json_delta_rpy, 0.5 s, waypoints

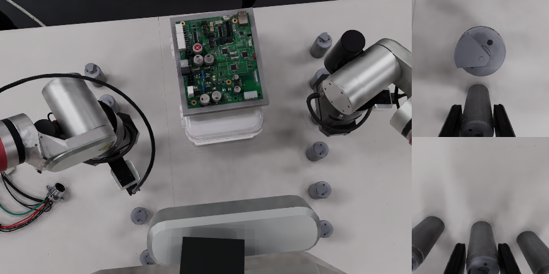R 324 -273 53, 0 0 -100, -100 1 0, 34. L 303 163 52, 0 0 -100, -41 91 0, 34. Camera 134 -9 944, 18 -2 -98, -10 -99 0

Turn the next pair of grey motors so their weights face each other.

{"right": {"position": {"x": 2.1, "y": 1.6, "z": 2.0}, "rotation": {"roll": -0.1, "pitch": -0.1, "yaw": 59.8}, "grip": 0.28}, "left": {"position": {"x": 1.1, "y": 1.0, "z": 0.9}, "rotation": {"roll": -0.1, "pitch": 0.0, "yaw": -48.4}, "grip": 0.27}}
